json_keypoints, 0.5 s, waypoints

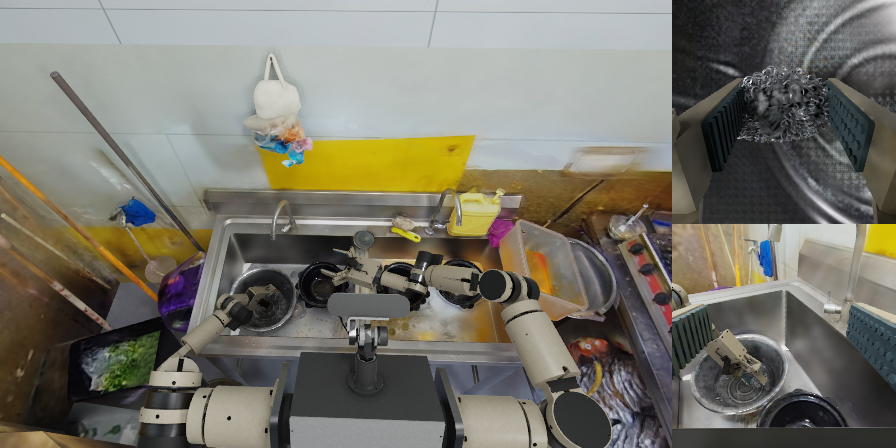R 495 105 162, 41 87 -26, 91 -42 1, 75. L 518 346 -204, 43 -36 -83, -64 53 -56, 44. Camera -103 46 1269, 56 3 -83, 4 -100 -1
{"right": {"points": [445.7, 0.6, 193.3, 451.5, 125.7, 161.7, 538.1, 85.3, 162.2]}, "left": {"points": [466.1, 388.7, -104.4, 497.5, 362.9, -221.8, 538.2, 328.9, -186.0]}}

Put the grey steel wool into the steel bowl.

{"right": {"points": [445.9, 0.4, 193.3, 451.7, 125.6, 161.8, 538.3, 85.1, 162.3]}, "left": {"points": [466.2, 388.5, -104.3, 488.8, 370.1, -229.4, 547.1, 321.3, -178.1]}}
